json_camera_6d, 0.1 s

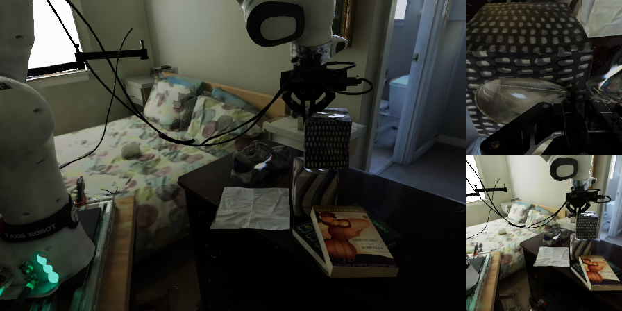R 195 -97 780, 13 71 69, -98 -3 22, 10. Camera 525, -6 -90 -44
{"arm": {"position": [0.195, -0.097, 0.780], "rotation": [-0.174, 0.699, -0.693, -0.976, -0.026, 0.218], "gripper": 0.010}}

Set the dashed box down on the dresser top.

{"arm": {"position": [0.190, -0.106, 0.771], "rotation": [-0.179, 0.681, -0.710, -0.977, -0.035, 0.212], "gripper": 0.000}}
